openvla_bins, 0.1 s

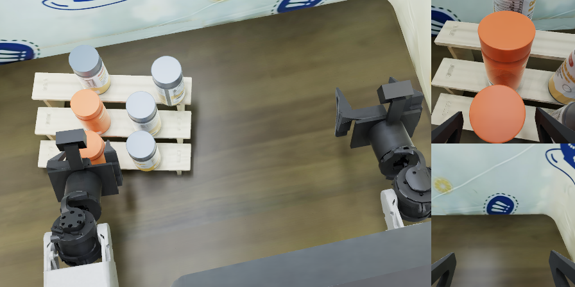R 252 -90 899, -18 -79 59, 98 -18 5, 89. L -225 12 952, -11 -60 79, 99 -13 4, 69. Camera 1065, 0 -29 -96

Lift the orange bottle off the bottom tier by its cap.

128 128 128 128 128 127 251 128 128 129 128 128 128 191
